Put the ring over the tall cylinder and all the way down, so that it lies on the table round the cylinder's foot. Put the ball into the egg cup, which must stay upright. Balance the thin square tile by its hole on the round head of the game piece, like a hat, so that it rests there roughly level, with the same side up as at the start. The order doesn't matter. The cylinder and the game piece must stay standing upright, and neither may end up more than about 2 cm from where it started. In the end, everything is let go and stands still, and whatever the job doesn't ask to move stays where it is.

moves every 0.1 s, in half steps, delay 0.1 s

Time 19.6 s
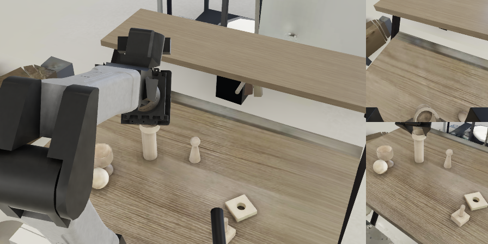C540 R480650425504567574600500495036

R495490517
R495492517
R495490517
R493492513
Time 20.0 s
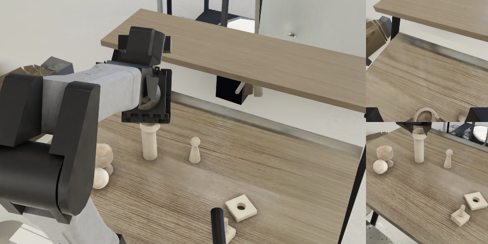C540 R480650426503567574600500495036

R495496505
hold
R498504498
R498504498
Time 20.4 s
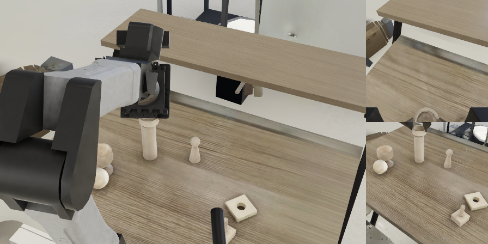C540 R479648428503567575600500496036

R498502498
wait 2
R499502496
R501502496
R501502496
hold
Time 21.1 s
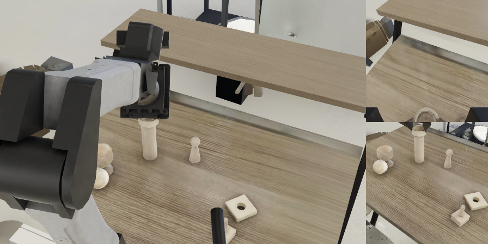C540 R479649428503567574600500496036

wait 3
R500500502
R498502502
R498504502498500500490
R500508502
R500512502
R500514502496500499490
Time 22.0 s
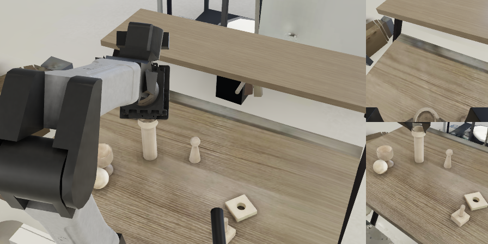C540 R479649428502568573600501496036

R500514502
R500516502496500499490
R502510502
R502508502
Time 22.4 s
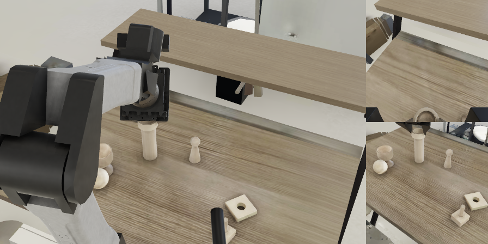C540 R479651427502569572600501496036

R502504502
hold
R502504502
hold
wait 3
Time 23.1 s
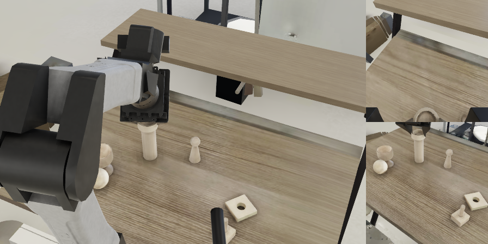C540 R479651427502570572600501496036

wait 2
R505510507504500499490
R504520513509500498490
R504534511509500498490
R504548503
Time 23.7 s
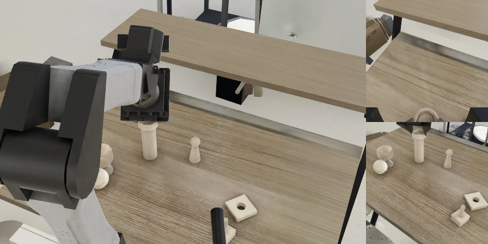C540 R479652429502568573600501497036

R502554498
R502552500
R502550502
R502548502507502497490
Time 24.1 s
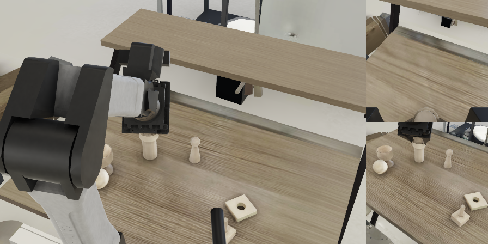C540 R479660429502568573600501497036

R502534500507502497490
R502530500506502499490
R504524503
R504528501
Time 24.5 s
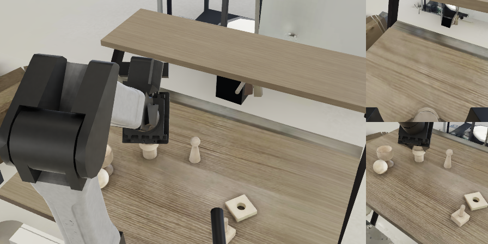C540 R478665429502567574600500497036

R503526496
R502524492500502500490
R502522490498502500490
R501524486
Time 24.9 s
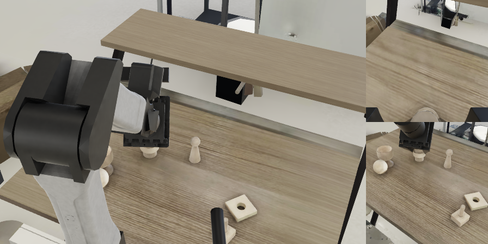C540 R479668430502566575600500497036

R499528484494502501490
R499528482494502501490
R499524484
R501518486
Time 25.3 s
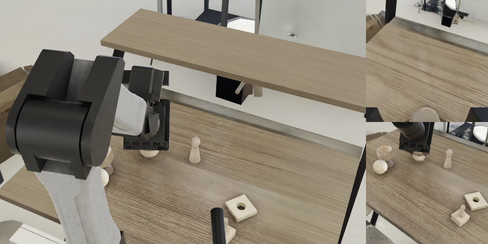C540 R478670429502567574600500497036

R500516488
R500516488
R500514488
R500514488
R500512488
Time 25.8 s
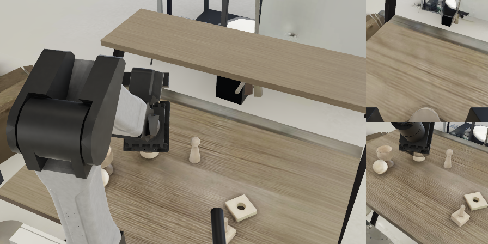C540 R478671429502568574600500497036

R502508492
hold
hold
hold
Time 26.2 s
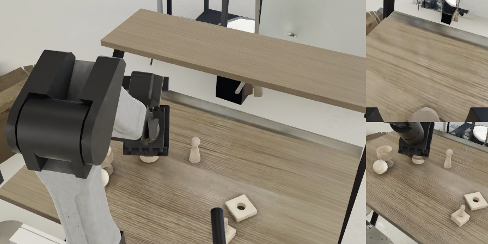C540 R478672427502568573600500496036

R500500500500500500520
R500500500500500500520
R500500500500500500520
hold
hold
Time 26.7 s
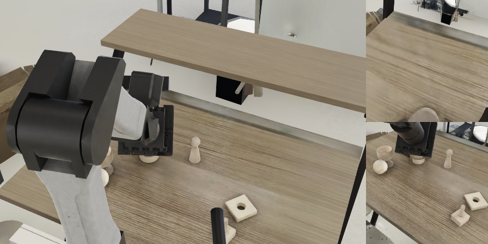C540 R478672427503568573600500496056

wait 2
R499474485508500500500
R499448471517502497500
R489412449515502497500
R479384437511500498500
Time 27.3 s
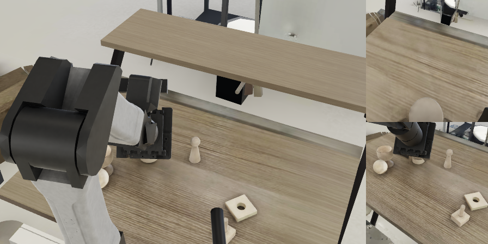C540 R478670424503566575600500496056

R464402432500500500509
R447438425487500504509
R439464425479500504505
R437476425479502504500
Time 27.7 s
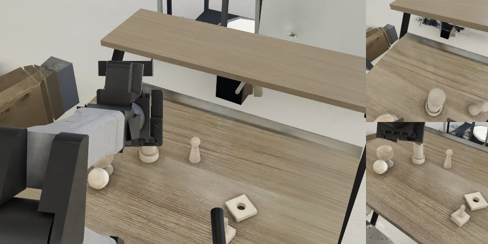C540 R472654417503560580600499498065

R436478429484506501500
R439476435485508501500
R461480450490510500500
R479492459492512500500
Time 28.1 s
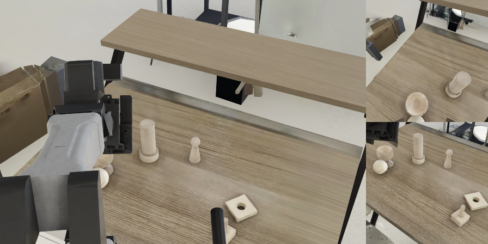C540 R459652408499565576600500502064

R488504467494512499500
R485510471494508499500
R487518471492506498500
R497518473492506498500
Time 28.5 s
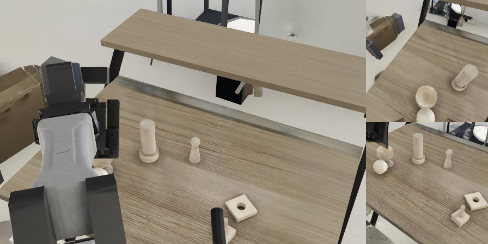C540 R455652405501566575600500499064

R503522476492506498500
R506520481492504498500
R505522483494502499500
R505522487
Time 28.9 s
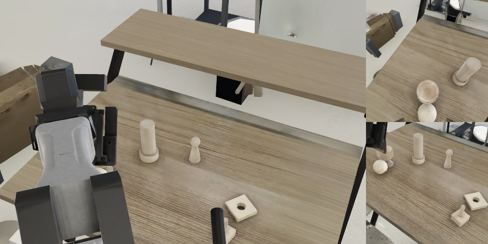C540 R454655403503568574600499497064

R504522491496500499500
R501514496
hold
R499498504
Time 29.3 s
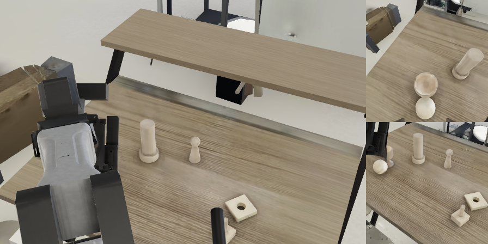C540 R455659401504570571600498497064

R499496504
hold
hold
hold
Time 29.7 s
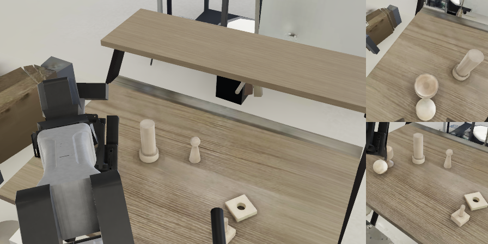C540 R455658402503569572600499497064

R496502520513500507500
R491506539526498511500
R490518543527496509500
R492518543523496508500
R491516535513496505500
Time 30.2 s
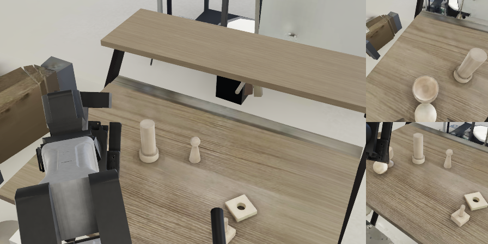C540 R455663404503565576600501495064

R493512527507494503500
R495510517504494501500
R498512510498494500500
R497514504494494499500
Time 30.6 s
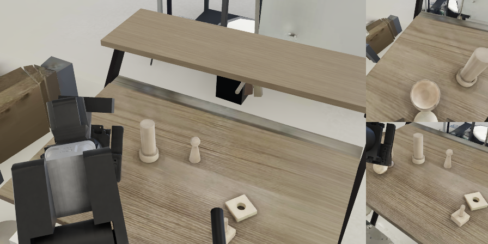C540 R455666407503563578600502494064

R498516498492496498500
R498514498490496498500
R498508500494496499500
R498508502494496499500
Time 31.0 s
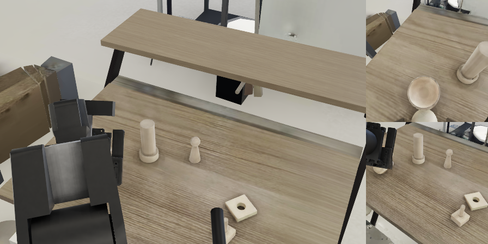C540 R455670407504566575600500494064

R495504503494496499500
R495500503496494499500
R495494507
R494488509
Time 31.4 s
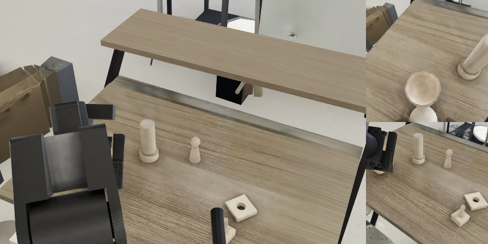C540 R456672406505569572600499494064

R494488509
R494488509
R494488509
R496488509
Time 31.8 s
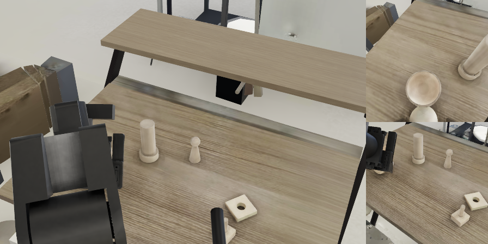C540 R455672406504569572600499495064

R497490506
hold
hold
R501502496
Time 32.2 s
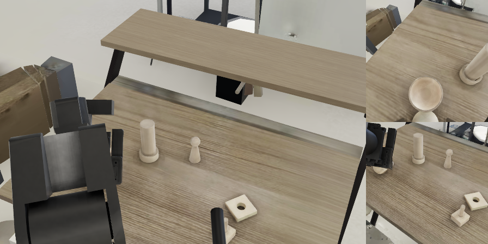C540 R455670407503568573600500497064

R501502496
R501502496
R501502496
R501502496
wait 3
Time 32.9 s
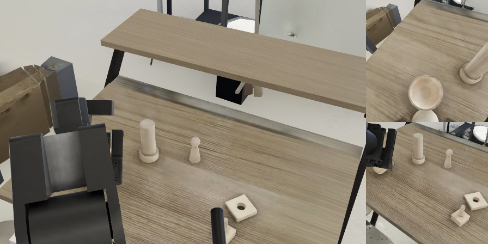C540 R455671407503569573600499497064

hold
hold
R500500500500502500460
R500500502500502500460
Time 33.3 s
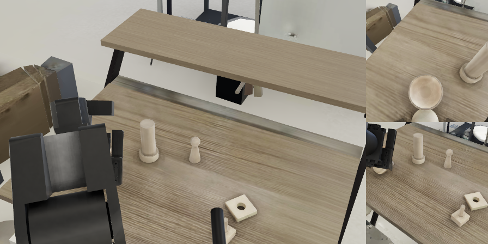C540 R455671407503569572600499497057

R500500500500502500460
R502500502500502500464
R502500502500502500465
R502500502500502500465
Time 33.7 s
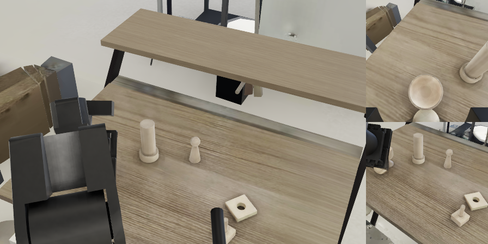C540 R455671407503569572600499497036

R500482488510500502490
R499466475521498506490
R499438473521498506490
R499434471512498502490
